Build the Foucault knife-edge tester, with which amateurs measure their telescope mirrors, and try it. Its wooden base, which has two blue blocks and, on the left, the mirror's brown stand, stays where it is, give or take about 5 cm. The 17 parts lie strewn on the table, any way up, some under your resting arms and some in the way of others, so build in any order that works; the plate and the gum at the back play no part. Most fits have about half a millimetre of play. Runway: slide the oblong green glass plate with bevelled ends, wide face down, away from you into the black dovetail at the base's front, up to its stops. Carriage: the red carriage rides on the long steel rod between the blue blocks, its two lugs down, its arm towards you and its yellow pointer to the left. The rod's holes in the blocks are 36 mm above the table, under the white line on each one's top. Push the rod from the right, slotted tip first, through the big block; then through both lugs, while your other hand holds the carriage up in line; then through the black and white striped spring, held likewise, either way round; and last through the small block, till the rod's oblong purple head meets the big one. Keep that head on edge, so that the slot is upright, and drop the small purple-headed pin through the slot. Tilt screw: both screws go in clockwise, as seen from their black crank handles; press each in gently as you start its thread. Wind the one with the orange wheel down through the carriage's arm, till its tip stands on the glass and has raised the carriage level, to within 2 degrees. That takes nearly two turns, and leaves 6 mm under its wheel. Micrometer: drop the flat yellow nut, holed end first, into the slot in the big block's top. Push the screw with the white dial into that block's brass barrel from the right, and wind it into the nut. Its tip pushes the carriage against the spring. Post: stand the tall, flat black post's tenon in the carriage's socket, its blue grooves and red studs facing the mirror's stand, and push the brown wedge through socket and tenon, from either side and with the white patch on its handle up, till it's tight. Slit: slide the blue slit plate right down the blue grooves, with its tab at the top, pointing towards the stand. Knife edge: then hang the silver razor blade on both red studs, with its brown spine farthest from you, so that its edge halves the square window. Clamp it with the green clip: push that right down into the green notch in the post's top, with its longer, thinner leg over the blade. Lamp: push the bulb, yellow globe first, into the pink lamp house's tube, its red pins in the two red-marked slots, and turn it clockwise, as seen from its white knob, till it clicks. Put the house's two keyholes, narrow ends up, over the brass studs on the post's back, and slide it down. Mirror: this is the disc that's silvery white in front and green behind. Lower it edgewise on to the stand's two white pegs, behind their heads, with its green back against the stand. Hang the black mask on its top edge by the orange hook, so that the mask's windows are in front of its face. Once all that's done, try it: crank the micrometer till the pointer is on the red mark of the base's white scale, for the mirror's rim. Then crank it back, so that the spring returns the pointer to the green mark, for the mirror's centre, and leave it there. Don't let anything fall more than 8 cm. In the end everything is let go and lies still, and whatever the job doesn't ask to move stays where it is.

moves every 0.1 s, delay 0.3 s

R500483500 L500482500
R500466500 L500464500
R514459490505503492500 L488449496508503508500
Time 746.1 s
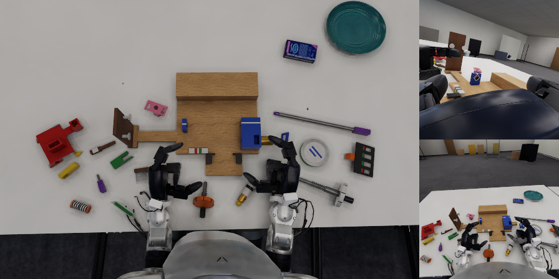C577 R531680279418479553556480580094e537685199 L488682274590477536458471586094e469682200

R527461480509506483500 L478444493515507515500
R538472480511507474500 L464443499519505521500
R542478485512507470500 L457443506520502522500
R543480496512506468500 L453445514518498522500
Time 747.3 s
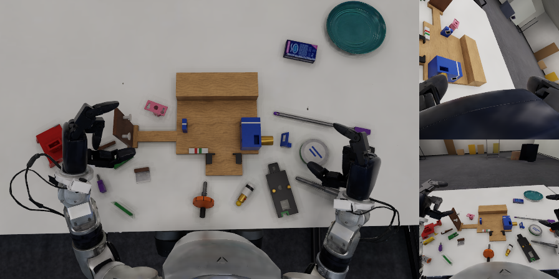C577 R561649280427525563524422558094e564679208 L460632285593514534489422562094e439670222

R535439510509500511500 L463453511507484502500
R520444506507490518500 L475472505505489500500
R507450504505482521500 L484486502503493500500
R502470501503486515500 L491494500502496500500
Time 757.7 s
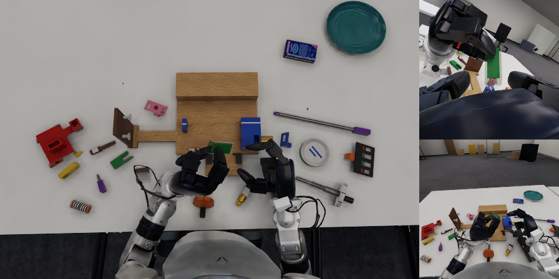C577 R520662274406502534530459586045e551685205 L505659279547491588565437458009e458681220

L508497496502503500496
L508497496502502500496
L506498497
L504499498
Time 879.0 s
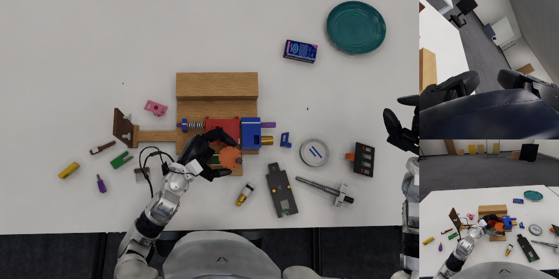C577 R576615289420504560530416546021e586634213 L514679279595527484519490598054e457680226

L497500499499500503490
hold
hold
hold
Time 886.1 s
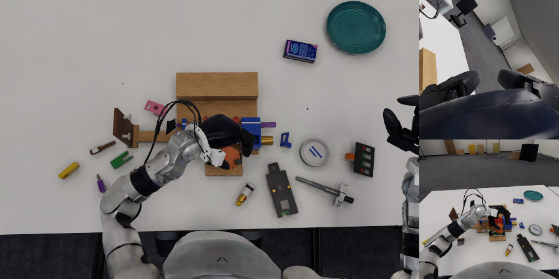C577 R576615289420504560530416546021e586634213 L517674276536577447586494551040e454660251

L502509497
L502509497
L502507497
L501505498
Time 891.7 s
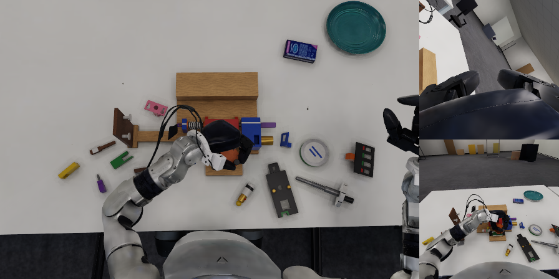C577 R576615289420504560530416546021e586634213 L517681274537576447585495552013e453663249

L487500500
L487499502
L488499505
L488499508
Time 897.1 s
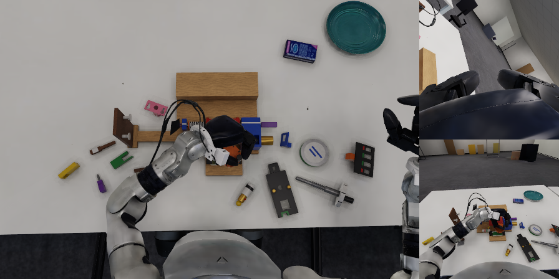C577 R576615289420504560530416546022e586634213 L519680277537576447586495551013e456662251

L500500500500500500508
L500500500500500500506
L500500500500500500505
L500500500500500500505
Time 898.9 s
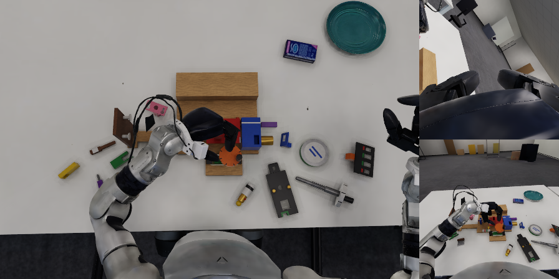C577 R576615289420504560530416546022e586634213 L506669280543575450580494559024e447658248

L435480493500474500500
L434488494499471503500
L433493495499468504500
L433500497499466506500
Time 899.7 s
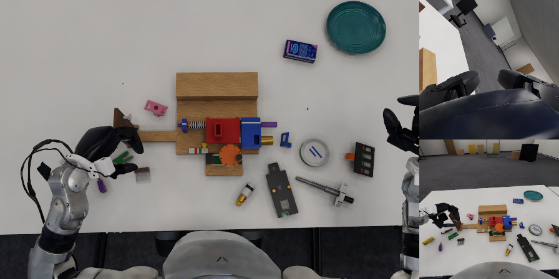C577 R576615289420504560530416546022e586634213 L458663276562576480528502596024e426650219

L433530498499464512500
L434537497499466512500
L435541496498467513500
L442544494496471512500
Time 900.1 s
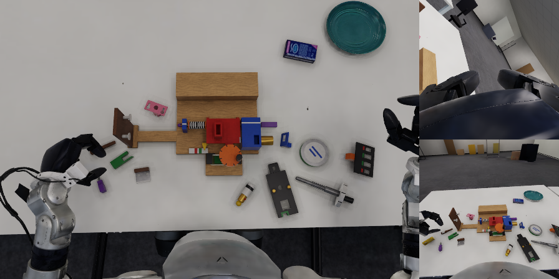C577 R576615289420504560530416546022e586634213 L437671275557582503486506599024e425651210

L447543493495473512500
L457536494496479511500
L464531494496483510500
L476526495496489507500
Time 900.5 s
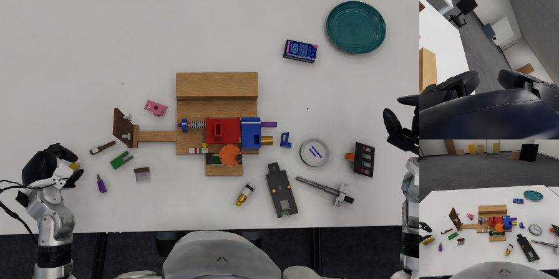C577 R576615289420504560530416546022e586634213 L417685275542589520451504587024e427656209

L485524496497493505500
L491515496497497504500
L494507497498499503500
L495501497498499503500
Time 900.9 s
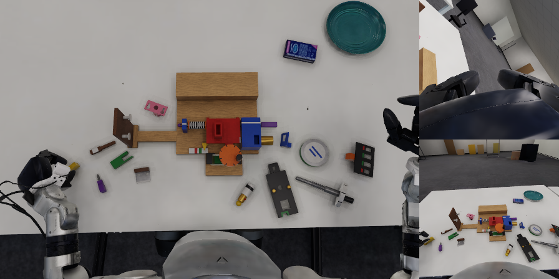C577 R576615289420504560530416546022e586634213 L408695275531592524437501577024e429660212

L495500497
L495500497
L496499498
L497500498
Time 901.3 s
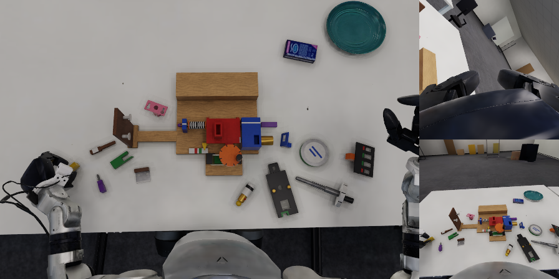C577 R576615289420504560530416546022e586634213 L407699275529593523435502576024e430662213

L497500498
L498500498
L498500499
hold
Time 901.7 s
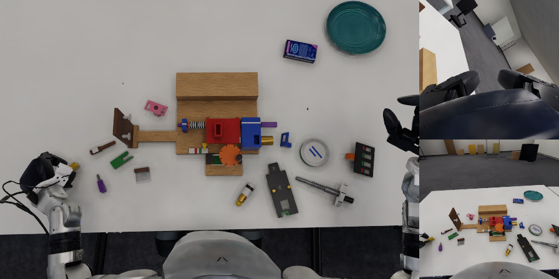C577 R576615289420504560530416546022e586634213 L407698275528593523435501576024e430661213

hold
hold
hold
L501503500
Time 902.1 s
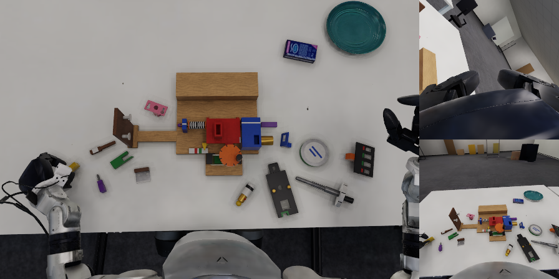C577 R576615289420504560530416546022e586634213 L406699274527594523434501575024e430661213

L501506500
L501506501
L502507501
L502508502
L502506502
L503507502
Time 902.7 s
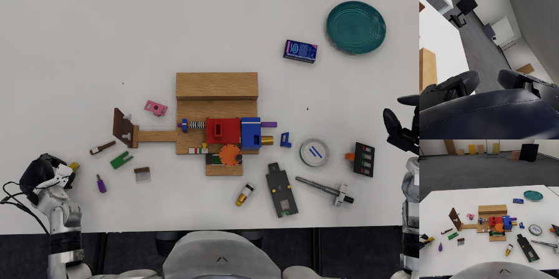C577 R576615289420504560530416546022e586634213 L406700274527594522434501575024e430662213

L503507502
L503506502
L502504502
L502502502
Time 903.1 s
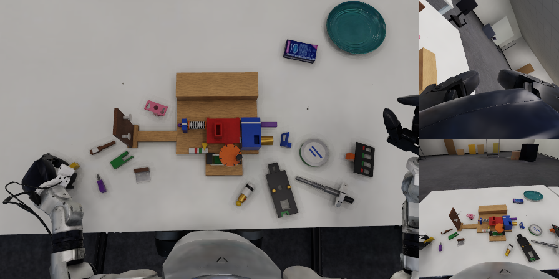C577 R576615289420504560530416546022e586634213 L406702274527594522434501575024e431663213

L502501501
L502501501
L503501501
L502501501
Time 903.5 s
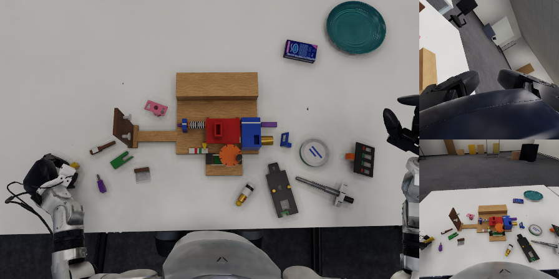C577 R576615289420504560530416546022e586634213 L406703274526594522434501575024e431663214

hold
L501500501501500500474
L501500501501500500474
L501500501500500500485
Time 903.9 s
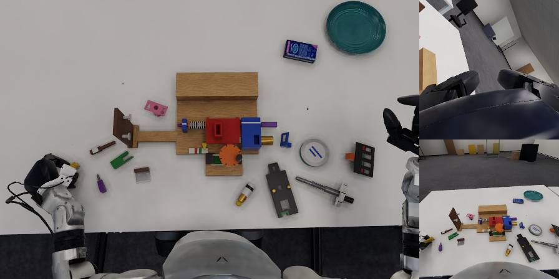C577 R576615289420504560530416546022e586634213 L406703275527594522434501575024e432663214

L500499500500500500494
L500499500500500500494
L500500500500500500494
hold
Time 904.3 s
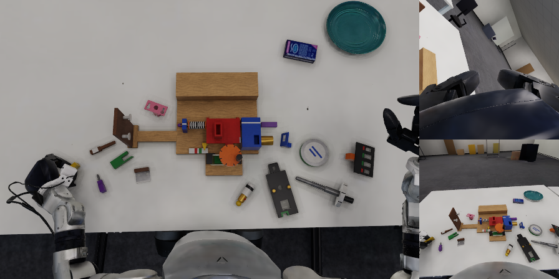C577 R576615289420504560530416546022e586634213 L407703275527594523434501575011e432664214

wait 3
R509500494 L500489499
R518500487 L500479499
R512507486498495498500 L512466500501506495494
R499513487497490497500 L523459501501511490494
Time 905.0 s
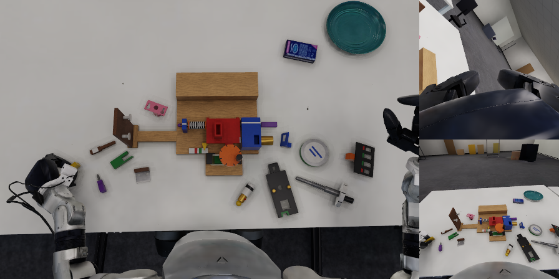C577 R577615288420505560530417546022e586634213 L407703275527594523434501575011e431663213

R475527493494483494500 L539453503501518484494
R458539497491479491500 L549450504502522481494
R445544496492475488516 L556451503503525480494
R441545494493475486516 L558453503504527480494
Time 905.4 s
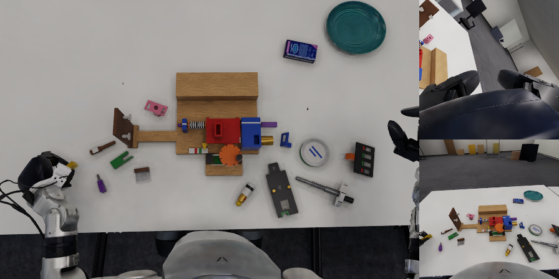C577 R578619284416509554524418552022e585632211 L411692274534592519441505581011e428658211

R441545490496475484513 L559456503505529480494
R440544487498475483510 L560459502506531480494
R441545484501477482508 L561465501509532480494
R441545483503478481506 L561470501510531480494
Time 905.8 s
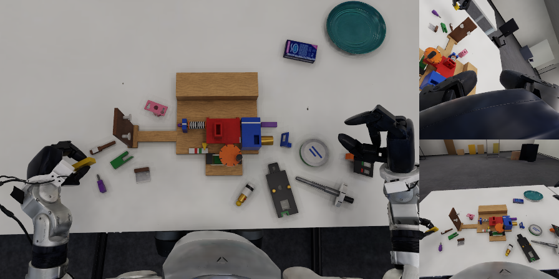C577 R560633283406523526498421561029e586640214 L429675275558581507469513594011e426652210

R444545484505481480505 L562477501510531480494
R446544485507483480505 L563483500510531480494
R455539487508487482505e490524514 L566491499509531480494
R462533490507490485505e489522512 L569496499509532480494
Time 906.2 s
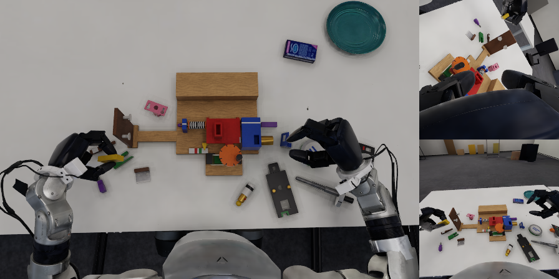C577 R539649279410543501465424555032e585648220 L450662276575566491508505600011e427654215

R471524493505495490505 L571504500507530482494
R477519495503498494505 L572511500505529484494
R484510496502498498505 L569519500503525489494
R491505497501498500505 L567525500502522492494
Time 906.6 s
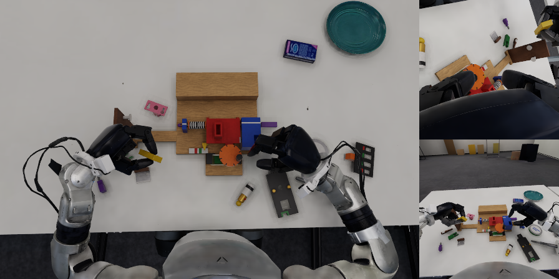C577 R524661275420560492443430543033e581656225 L473659276581549468543487589011e432661225

R495501497500498501505 L558527500501517496494
R496500497 L550526499501514499494
R496499497 L539522499501510501494
R496499497 L533519499501508502494
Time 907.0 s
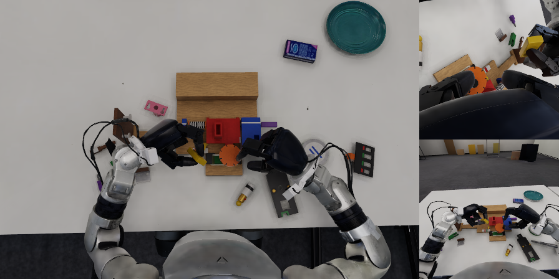C577 R520665275422563493440431542033e580658226 L497665276575539447564476573011e443669235

R497499497 L520510499501505501494
R498499498 L511503498501503500494
R498499499 L506498498
L506496498501502498494
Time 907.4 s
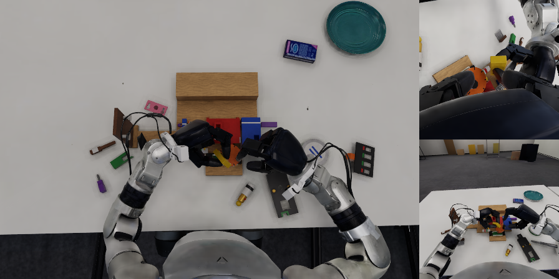C577 R520665275422562492441431542033e580659226 L510673276569541440571477566011e451671239

L505496497501502498494
L505495497501502498494
L504496498
L503496499
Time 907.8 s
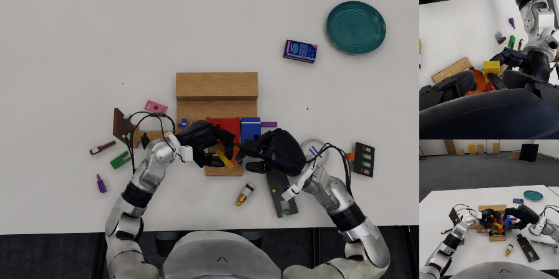C577 R519665274422562491440431541033e580659226 L511674276568542440572477565011e452671240

L502498499
L501498499
hold
hold
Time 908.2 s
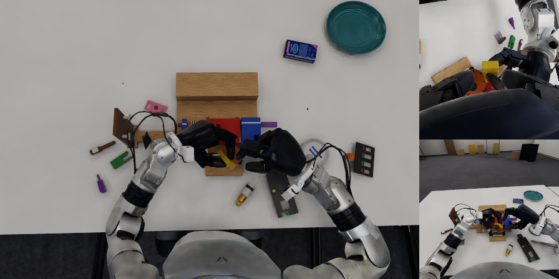C577 R519665274422562491440431541033e580659226 L512674276567542439573476564011e453671240

hold
hold
R498502500
R495504500
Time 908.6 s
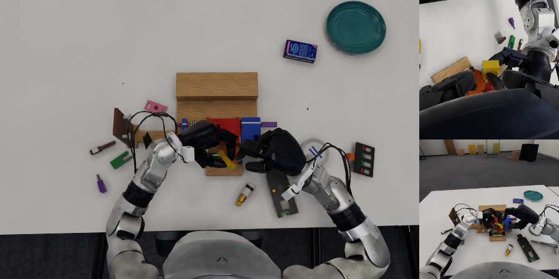C577 R519665274422562491440431541033e580659226 L512673275567542439573476564011e453671240

R496504499501500500500
R496504499
R495505499501499501500
R495505499
R496506499
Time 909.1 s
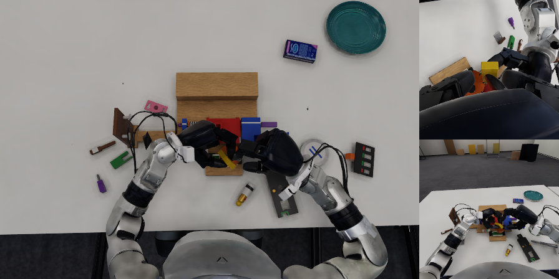C577 R518666274422562492441430540033e579660226 L512673275568542439573476564011e453671240

R496506500
R496506500
R496506499
R495507499
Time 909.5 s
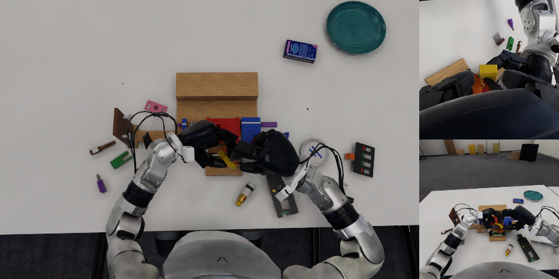C577 R516666274421561492441429538033e578661227 L512673275568542439573476564011e453671240

R496506499
R496506498
R495507498
R495506498
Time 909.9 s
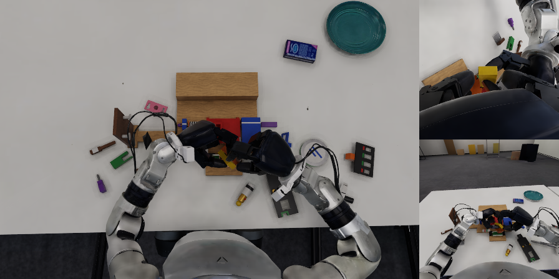C577 R514668274421561492441429539033e577662228 L512673275568542439573476564011e453671240

R498505499
R500503499
R500503499
R500503499
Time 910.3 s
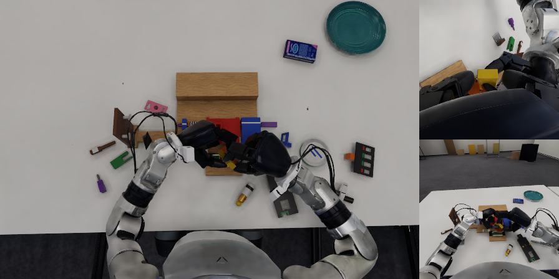C577 R513669274421561492441429539033e576663228 L512673275568542439573476564011e453671240

R500502499
R500502499
hold
hold
R500500500500500501473
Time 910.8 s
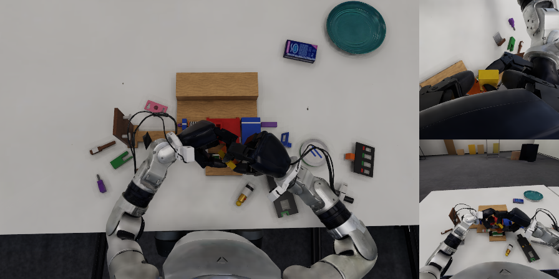C577 R513670274421561492441429539033e576664228 L512673275568542439573476564011e453671240

R500500500500500501473
R500500500500500500482
R501500500500500500491
R501500500500500500491
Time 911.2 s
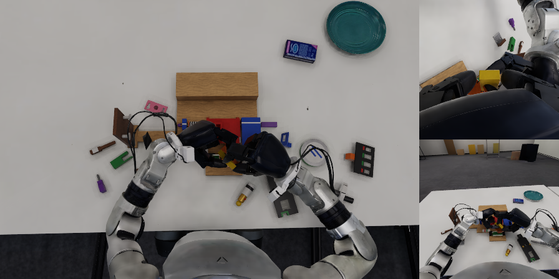C577 R513670274421561492441429539026e576664228 L512673275567542439573476564011e453671240

R500500500500500500491
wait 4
L500500500500500500522
L500500500500500500522
L500500500500500500513
L500500500500500500510
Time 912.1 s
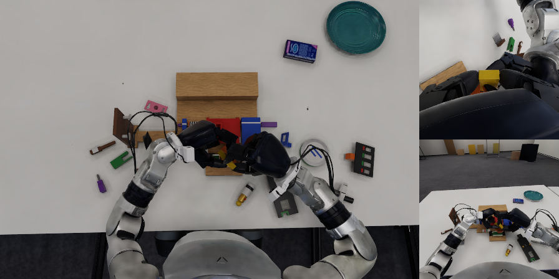C577 R512670274421561492442429539023e576664228 L512673275567542439573476564011e453671240

L500501500500500500508
L500500500500500500506
L500500500500500500505
L500501500500500500505
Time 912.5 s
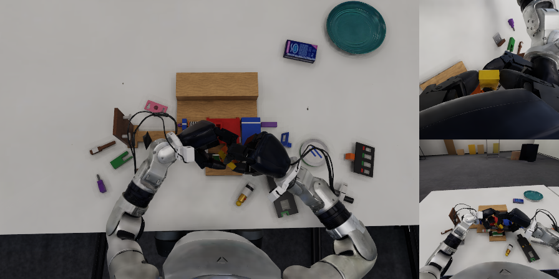C577 R512670274421561491441429539022e576664228 L512673275567542439573476564020e453671240

L500501500500500500505
L500500500500500500505
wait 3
L492496507
L484491514
L474482523502495498500
L468476529505489496500
L461466533510482494500
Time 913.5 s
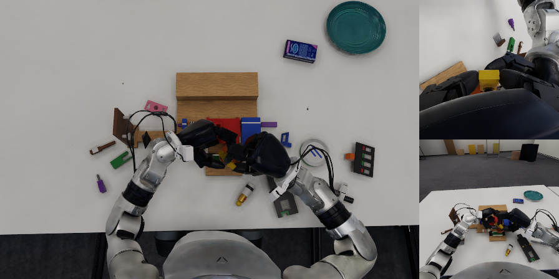C577 R513670274421561491441429539022e576664228 L511672277567542439573476564022e452671241

L456459535514477493500
R505490517498509498490 L452454533516475492500
R510481533495519496490 L451451529517475492500
R516479541489526495490 L449449522518475493500
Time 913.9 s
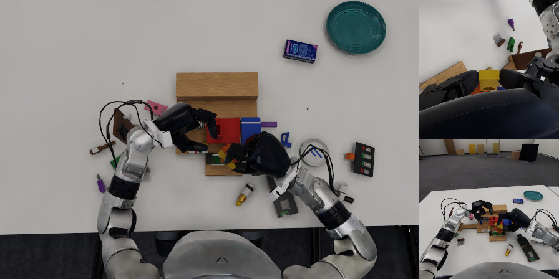C577 R513670274421561491441429539022e576664228 L499664287577543453561468572022e448667242

R520484541484529496490 L447448517518475493500
R523494534479529497490 L446447510518476493500
R524499528476528499490 L446448506518477494500
R523504519474526501490 L446447499519478494500
